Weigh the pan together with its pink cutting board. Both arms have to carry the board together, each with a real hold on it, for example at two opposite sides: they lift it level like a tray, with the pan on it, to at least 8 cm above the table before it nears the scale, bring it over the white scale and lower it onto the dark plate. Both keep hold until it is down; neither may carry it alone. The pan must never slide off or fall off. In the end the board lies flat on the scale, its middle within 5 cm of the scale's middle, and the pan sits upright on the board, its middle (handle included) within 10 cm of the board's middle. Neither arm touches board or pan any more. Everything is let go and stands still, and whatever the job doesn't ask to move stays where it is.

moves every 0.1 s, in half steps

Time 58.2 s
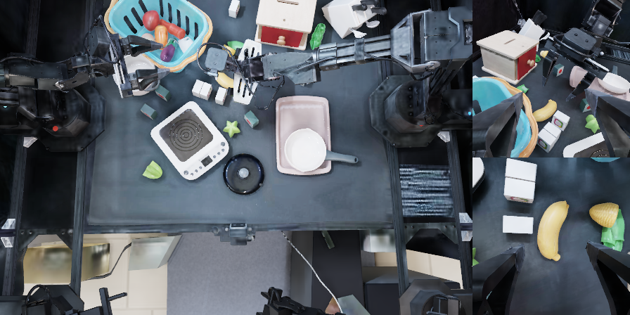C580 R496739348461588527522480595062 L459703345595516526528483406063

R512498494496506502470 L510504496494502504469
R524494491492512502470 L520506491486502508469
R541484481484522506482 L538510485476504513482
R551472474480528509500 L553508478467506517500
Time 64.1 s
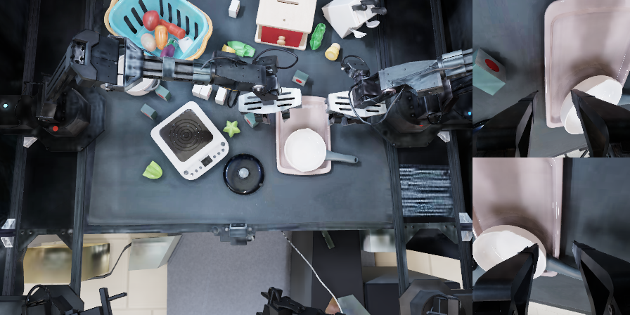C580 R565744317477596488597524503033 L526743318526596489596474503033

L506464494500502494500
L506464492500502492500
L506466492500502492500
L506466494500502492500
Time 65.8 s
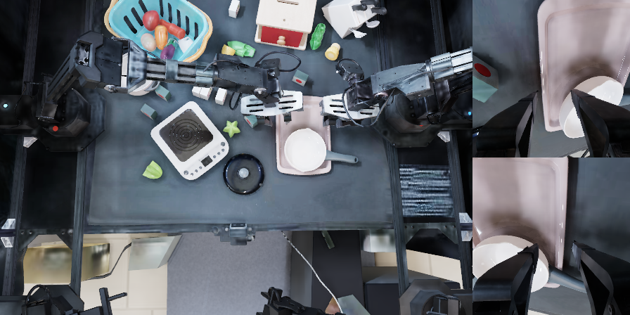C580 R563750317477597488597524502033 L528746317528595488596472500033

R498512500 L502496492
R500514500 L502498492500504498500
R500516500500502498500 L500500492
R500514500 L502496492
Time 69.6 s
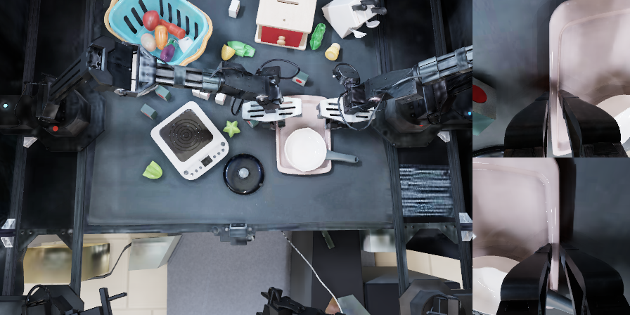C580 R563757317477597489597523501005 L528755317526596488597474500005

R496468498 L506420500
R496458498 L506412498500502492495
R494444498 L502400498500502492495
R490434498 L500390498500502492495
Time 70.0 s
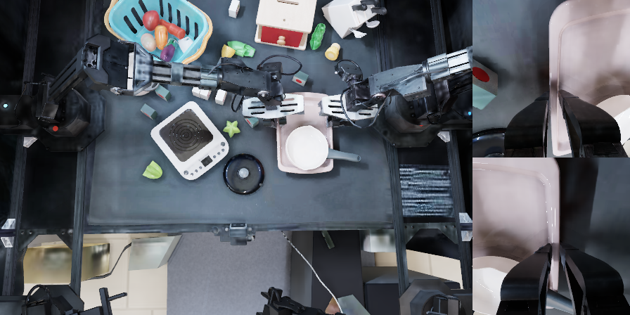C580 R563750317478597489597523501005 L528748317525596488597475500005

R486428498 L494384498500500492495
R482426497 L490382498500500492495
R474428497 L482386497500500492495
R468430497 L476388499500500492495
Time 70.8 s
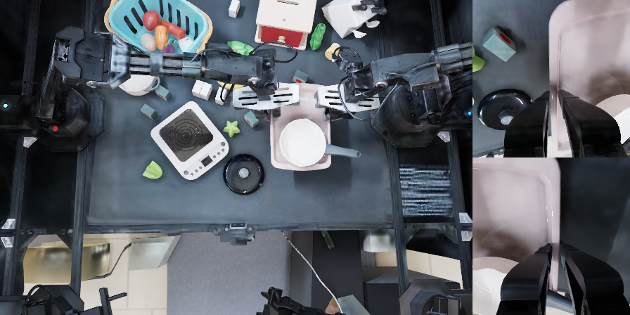C580 R557732317478597489597522502005 L522730316524596487597476500005

R492492500 L498452502500500490495
R494492500 L500454502502500490495
R492492500 L500454502502500490495
R494494500 L502454502500500490495
R494494500 L502454500500500490495
R494494498 L502456502500500490495
R494494500 L502456500500500490495
R494494500 L502456500500500490495
R494494498 L500454500500500492495
R494494500 L500456500500500492495
R494494498 L500454500500500490495
R494494500 L502454500500500490495
R494494500 L500456500500500492495
R494494500 L500456500500500492495
R494494500 L500456500500500492495
R494494500 L502454500500500490495
R494494498 L502454500500500490495
R494494498 L502456500500500492495
R494494500 L502456502500500490495
R494494500 L502456500500500490495
R496494500 L502456500500500492495
R494494500 L502456500500500490495
R494494500 L502456500500500490495
R480494499 L486458500500500490495
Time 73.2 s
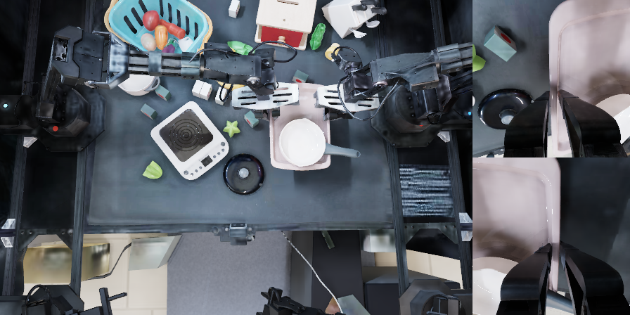C580 R556732317478597489598522502006 L521729316524596487597475500005

R462492497 L470462499500500492495
R438492496 L446464498500500492495
R420490496 L430470500500500492495
R438492498 L446470500500500492495
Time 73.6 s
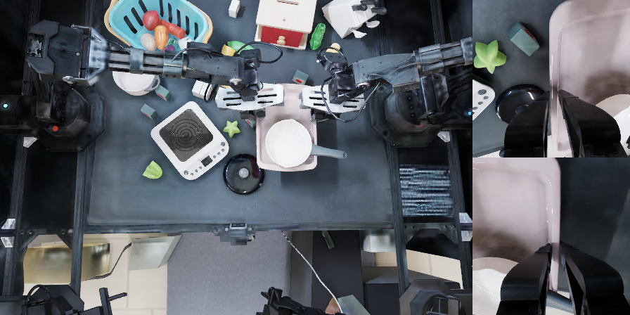C580 R547731316479597489598521502006 L512729315525596487597475500005

R434490498 L442474500500500492495
R424488498 L432476500500500492495
R418488495 L426476500500500492495
R416488495 L424478498500500492495
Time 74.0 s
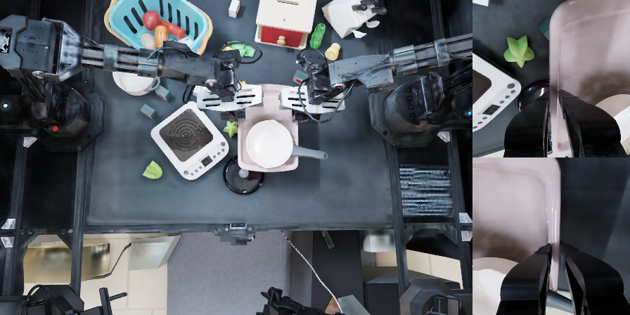C580 R535731316479597489598521501006 L500729315525596488597474500005

R412488495 L420482498500500494495
R416486495 L424482500
R416486495 L424484500
R414486495 L422486500
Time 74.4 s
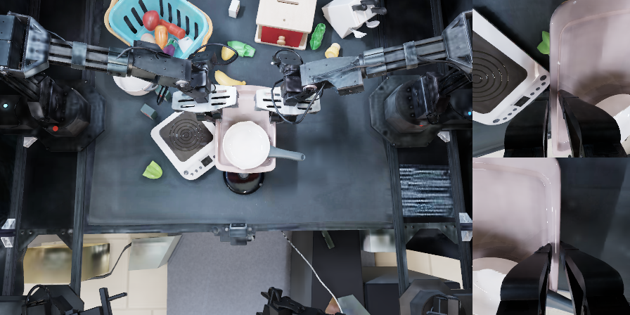C580 R521731315479597489598521501006 L486729315526596487597474500005

R418484493 L424488500
R416482493 L424490500
R414482495 L420492500
R418480495 L424492498
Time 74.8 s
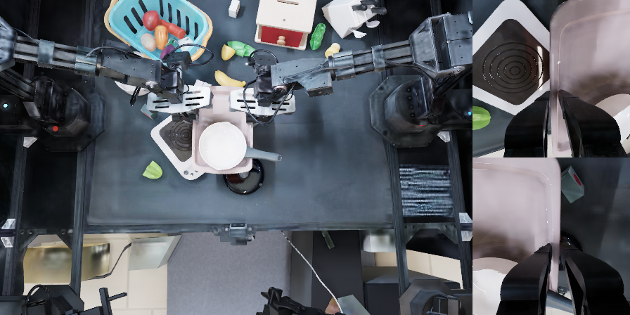C580 R507731314480597489598521501006 L472729314526596487596474499005

R418484493 L426496500
R416486493 L422504500
R418488493 L426506500
R430506496 L436526500
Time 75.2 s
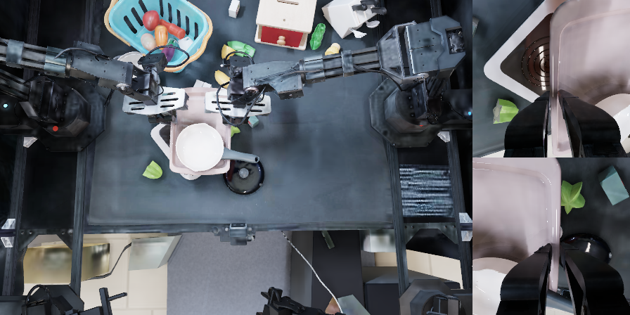C580 R493732314480597489598520501006 L458730314527596487596473500005

R438520494 L446544500
R454522495 L460544501
R470522495 L478544501
R482522495 L490542502
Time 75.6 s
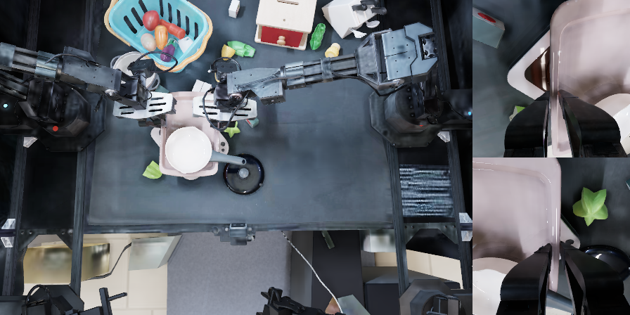C580 R487740314480597489598520501006 L452738314528595488596472499005

R488518496 L494540500
R490510496 L498532500
R492504494498500506496 L500526502
R494502494498498506496 L500524500
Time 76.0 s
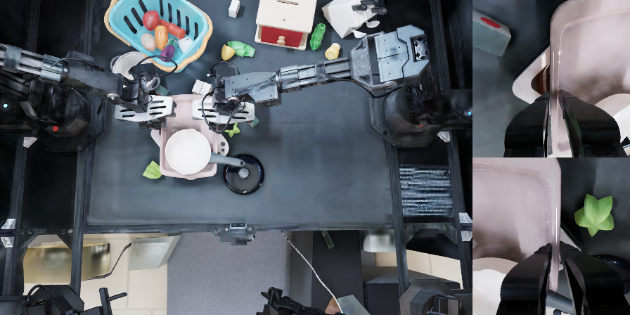C580 R486745314480597489598520501006 L451743313528595488596472500005

R496500494498498506496 L502522500
R496498496498500506496 L502520500
R496494496 L502516502
R494494496 L500514502
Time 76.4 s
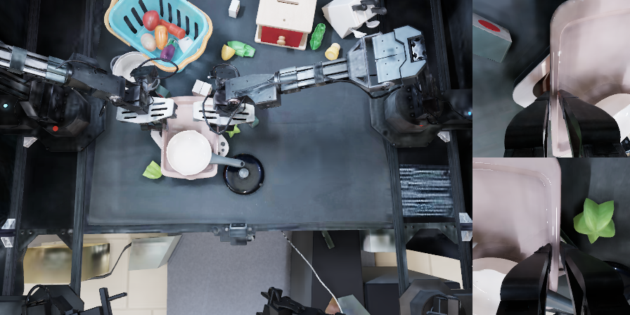C580 R486748314480597489598520501006 L451746313528595488596472500005

R492494496500500506496 L500512502
R494492496 L502508502
R496488496 L502504502
R496482496
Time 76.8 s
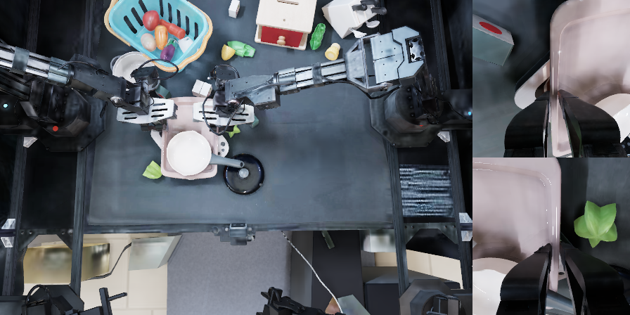C580 R486750314480597489598520501006 L451748313527595488596472500005

R496482496
R496482496
R496480496
R496480496
R496482496
R496480496
R496480496
R496482496
R496480496 L500508502
R496480496 L500514502
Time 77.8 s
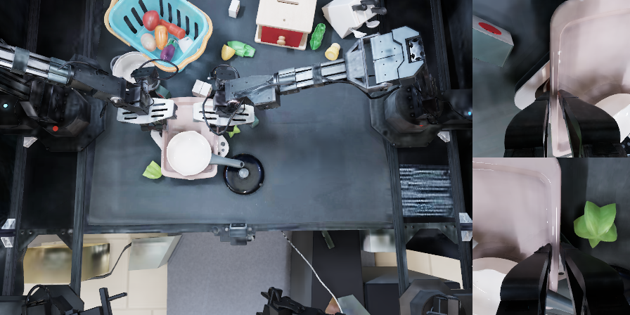C580 R486750314480597489598520501006 L451748313528595488596472499005

R496478496 L498512502
R494476496 L496510502
R494472496498500506526 L496502502500500500526
R496470496498500506526 L496498500500500502526
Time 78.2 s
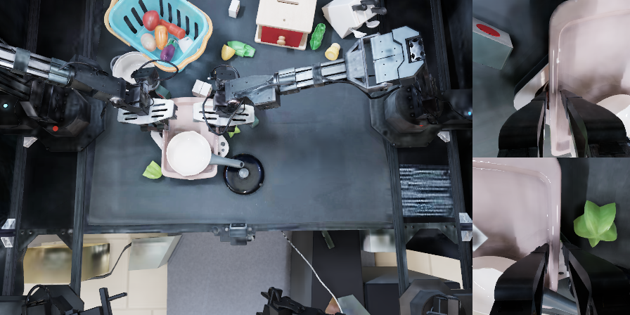C580 R486750314480597489598520501012 L451749314529595488596471500011

R496470496500500504518 L494500502500500502518
R496470498 L492504500
R494454498500498506500 L492492500
R492440496500498506500 L492478500
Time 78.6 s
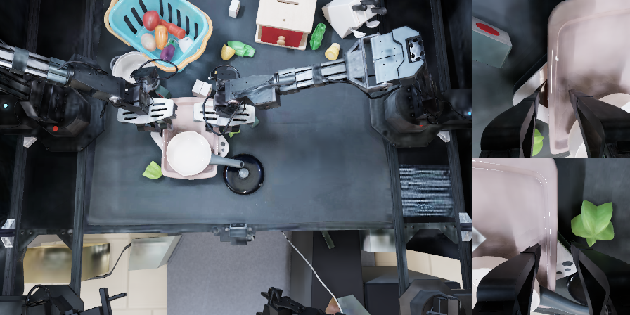C580 R487749314481598489598519501029 L451748314529595488596471500028

R492418498500500508500 L490456502
R496402498500500510500 L492440502
R500394496500500510500 L488430500
R504390496500500510500 L484426500
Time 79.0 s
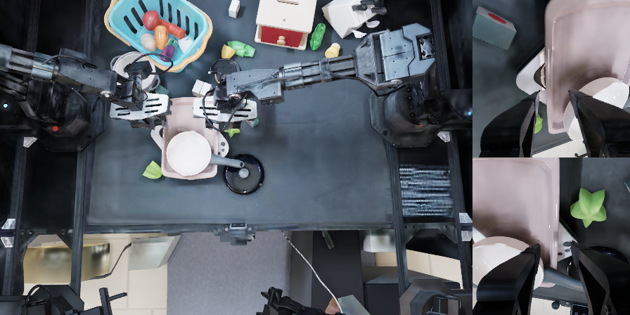C580 R488739314481598489598519501029 L449738314529595487596471500029

R514396496500500508500 L478428501
R520402497500498508500 L472434499
R522418497500498508500 L470450497
R524432497500498508500 L472464497
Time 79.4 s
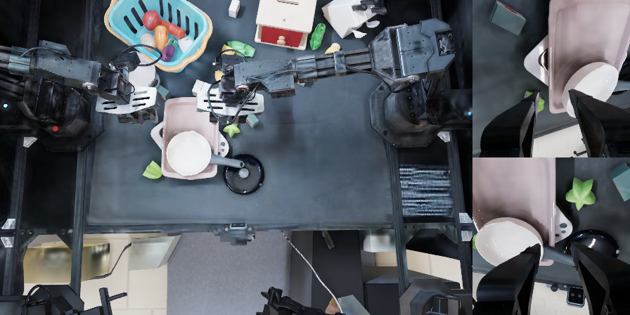C580 R491728314480597489598520501029 L445728314529595487596471501029

R518452497500500506500 L482480497
R512470496 L492490498
R506476496 L498494498
R504476494 L500496498
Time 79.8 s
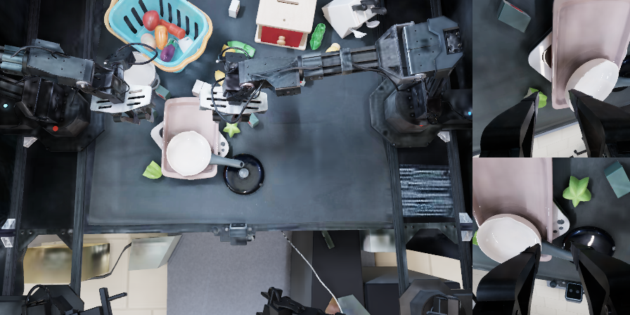C580 R493726314480597489598521501029 L443727314529595487596471501029

R504476494
R504476494 L500496496
R504476496 L500496496
R504476496 L500496498
R502474496
R502480496
R502490498
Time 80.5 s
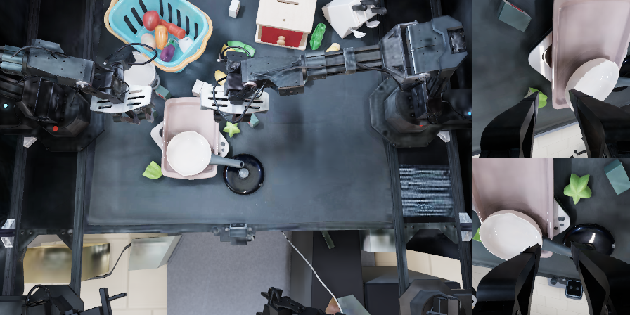C580 R493724313478597489598522501029 L443727314529595487596471501029

R502492500
R502492500
R502492500
R502494500
